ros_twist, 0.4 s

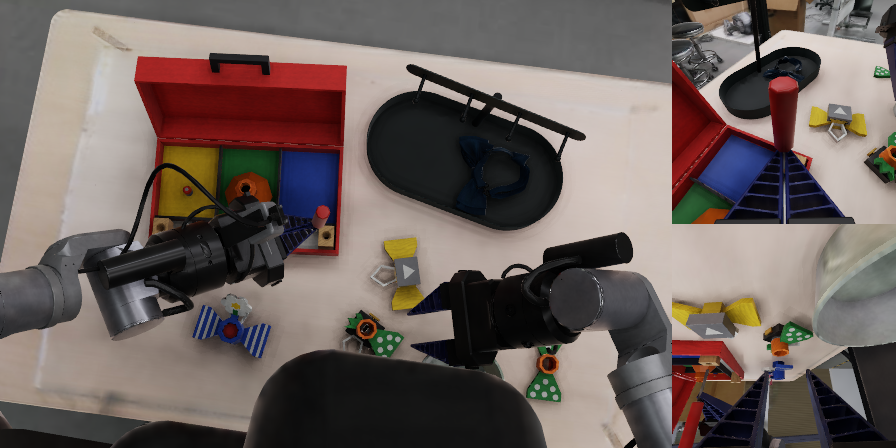R 218 -89 89, -14 60 -79, -97 -23 -1, 41. L 339 68 98, 45 -78 -44, -87 -49 -2, 4. Camera 137 10 1222, 18 2 -98, 14 -99 0

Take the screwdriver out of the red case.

right_twist: {linear: {x: 0.000, y: 0.000, z: 0.000}, angular: {x: 0.00, y: 0.00, z: 0.00}}
right_gripper: {position: 0.042}
left_twist: {linear: {x: 0.001, y: -0.016, z: 0.003}, angular: {x: -0.24, y: -0.07, z: 0.06}}
left_gripper: {position: 0.000}
